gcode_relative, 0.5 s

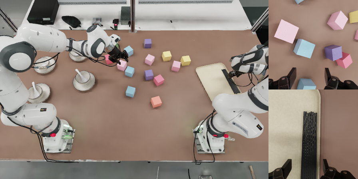R 409 -806 62, 2 -7 -100, 25 -97 7, 66. L 456 71 194, 0 -46 -89, 1 -89 46, 59. Camera -242 -7 1119, 45 0 -89, 0 -100 0

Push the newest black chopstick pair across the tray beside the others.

T1 G91 G1 X-2.9 Y9.2 Z42.8 A4.6 B1.4 C0.0 S66.1
T2 G91 G1 X0.0 Y0.0 Z0.0 A0.0 B0.0 C0.0 S60.0
